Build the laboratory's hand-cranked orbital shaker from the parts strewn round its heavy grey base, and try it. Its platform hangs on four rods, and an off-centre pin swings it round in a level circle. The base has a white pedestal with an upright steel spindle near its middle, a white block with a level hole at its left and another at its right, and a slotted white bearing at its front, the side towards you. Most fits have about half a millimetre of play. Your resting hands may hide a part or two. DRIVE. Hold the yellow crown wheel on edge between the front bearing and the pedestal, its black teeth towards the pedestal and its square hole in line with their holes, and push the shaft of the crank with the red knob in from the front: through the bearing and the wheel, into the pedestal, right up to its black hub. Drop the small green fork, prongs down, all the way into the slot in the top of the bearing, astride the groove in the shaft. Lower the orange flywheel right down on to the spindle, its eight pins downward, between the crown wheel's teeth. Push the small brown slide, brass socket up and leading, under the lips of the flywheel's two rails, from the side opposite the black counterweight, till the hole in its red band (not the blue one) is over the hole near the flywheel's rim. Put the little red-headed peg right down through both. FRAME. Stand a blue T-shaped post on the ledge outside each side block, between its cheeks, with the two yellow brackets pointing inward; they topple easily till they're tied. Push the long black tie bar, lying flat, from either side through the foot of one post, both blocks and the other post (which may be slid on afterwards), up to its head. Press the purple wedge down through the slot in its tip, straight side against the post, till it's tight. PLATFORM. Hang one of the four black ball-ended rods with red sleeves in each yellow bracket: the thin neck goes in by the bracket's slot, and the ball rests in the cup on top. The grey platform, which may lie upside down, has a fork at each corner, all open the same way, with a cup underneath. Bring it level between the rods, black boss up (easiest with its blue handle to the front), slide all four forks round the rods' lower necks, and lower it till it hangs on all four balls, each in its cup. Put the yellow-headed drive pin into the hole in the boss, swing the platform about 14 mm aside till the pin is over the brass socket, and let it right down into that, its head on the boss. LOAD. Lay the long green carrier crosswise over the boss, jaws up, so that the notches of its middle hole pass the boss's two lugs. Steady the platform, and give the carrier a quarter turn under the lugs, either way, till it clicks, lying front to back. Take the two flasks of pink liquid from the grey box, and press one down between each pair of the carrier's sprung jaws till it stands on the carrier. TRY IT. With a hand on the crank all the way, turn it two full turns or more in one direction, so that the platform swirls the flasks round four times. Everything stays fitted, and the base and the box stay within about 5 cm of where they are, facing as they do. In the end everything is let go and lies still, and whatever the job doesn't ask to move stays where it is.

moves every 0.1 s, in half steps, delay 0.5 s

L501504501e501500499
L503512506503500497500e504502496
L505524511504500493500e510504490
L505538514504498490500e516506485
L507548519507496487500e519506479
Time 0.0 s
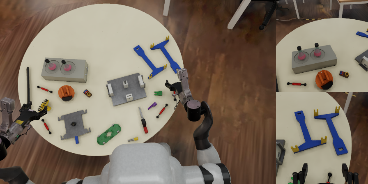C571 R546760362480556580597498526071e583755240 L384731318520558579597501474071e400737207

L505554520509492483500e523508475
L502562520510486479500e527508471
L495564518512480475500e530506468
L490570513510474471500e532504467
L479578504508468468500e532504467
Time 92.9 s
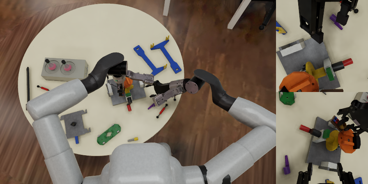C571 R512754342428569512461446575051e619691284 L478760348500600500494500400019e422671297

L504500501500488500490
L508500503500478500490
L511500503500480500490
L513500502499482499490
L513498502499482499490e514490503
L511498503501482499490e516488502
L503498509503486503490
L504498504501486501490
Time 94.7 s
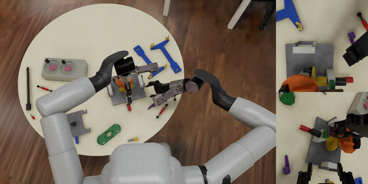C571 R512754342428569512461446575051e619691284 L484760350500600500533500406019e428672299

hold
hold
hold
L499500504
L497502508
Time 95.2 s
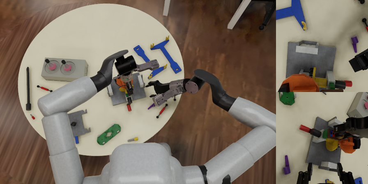C571 R512754342428569512461446575051e619691284 L485761350501600499541499409019e430672300

L496504507
L497506506e514478497
L499506504e518474499
L491502508
L494502506
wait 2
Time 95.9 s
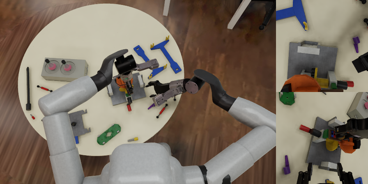C571 R512754342428569512461446575051e619691284 L486762350502600498541498409019e431671300

hold
L499500504500500500508
L497500508
L494500511
L494500511e517480498
L493500513e520478498
L488500514
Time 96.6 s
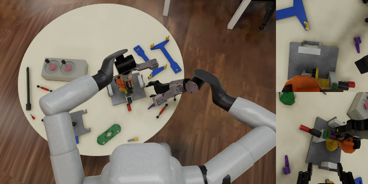C571 R512754342428569512461446575051e619691284 L485762352501600499541499409019e433668299

L491500511503500503500
L494500508
L496500510
L496500510
L496500507
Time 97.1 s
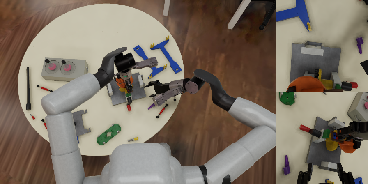C571 R512754342428569512461446575051e619691284 L484762354501600499541499409019e436666299

L496500507
L496500507
L496500510
L494500511
L493500513
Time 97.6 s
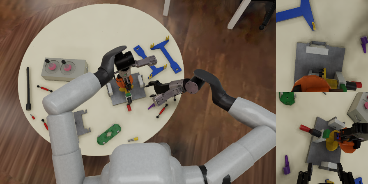C571 R512754342428569512461446575051e619691284 L483762356500600500541500409019e437666300

L491500514
L493500515
L494500514
L496500510
L496500507
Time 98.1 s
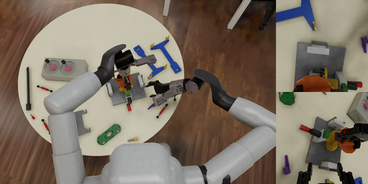C571 R512754342428569512461446575051e619691284 L483762357501600499541499409019e438666300

hold
hold
hold
L499500501501500501514
L500500500500500500505
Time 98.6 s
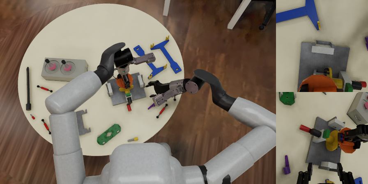C571 R512754342428569512461446575051e619691284 L481762360500600500541500409019e439667300

hold
hold
hold
hold
hold
hold
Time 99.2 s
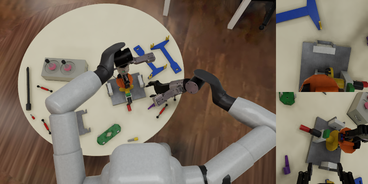C571 R512754342428569512461446575051e619691284 L481762360500600501541501409025e439667300

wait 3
R507496519489510500500
R512492536477518500500
R515486550475522499500
R515484553475524499500
R515484553476524498500
R513482551476522498500
R512482550475522499500
R513482551475524499500
